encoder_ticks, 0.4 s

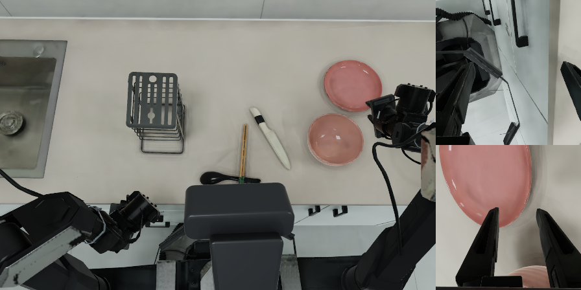R joints -14 107 -50 -16 11 64, 417 -405 67, 63 1 -78, -75 -27 -60, 30. L joints -48 93 -12 -4 24 -126, 147 256 24, 28 14 -95, 95 -17 26, 77. Camera 28 32 939, 33 -2 -94, -3 -100 1
1883,3270,1482,1868,2168,2780,30,1505,3104,1915,1999,2323,615,77

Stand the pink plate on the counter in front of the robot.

1880,3296,1467,1870,2168,2797,30,1433,3257,1893,1993,2346,449,76
